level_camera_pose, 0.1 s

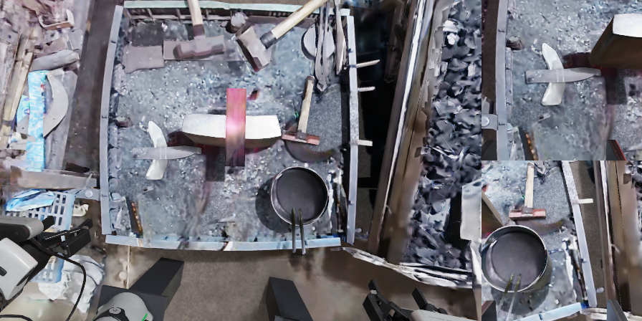R 317 611 -216, 7 87 48, 98 3 -20, 90. L -379 643 -85, 12 91 40, 99 -10 -6, 90. Camera 1160, 0 100 8, 100 0 0
R579653196507587548598503480090 L405661229512591540599490494090

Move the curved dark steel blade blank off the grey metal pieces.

L412665242521593531596475512090
